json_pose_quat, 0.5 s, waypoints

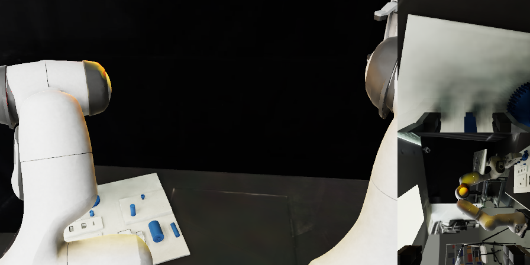R 401 -310 615, -40 91 -10, 4 -10 -99, 78. L 491 479 22, 1 0 -100, 51 -86 0, 48. Camera -387 31 880, 84 3 -54, 4 -100 0
{"right": {"position": [0.401, -0.310, 0.615], "rotation": [0.654, -0.727, -0.153, 0.139], "gripper": 0.078}, "left": {"position": [0.491, 0.479, 0.022], "rotation": [0.000, 0.964, 0.266, 0.007], "gripper": 0.048}}

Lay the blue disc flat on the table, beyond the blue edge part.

{"left": {"position": [0.508, 0.453, 0.089], "rotation": [0.000, 0.973, 0.232, 0.002], "gripper": 0.049}}
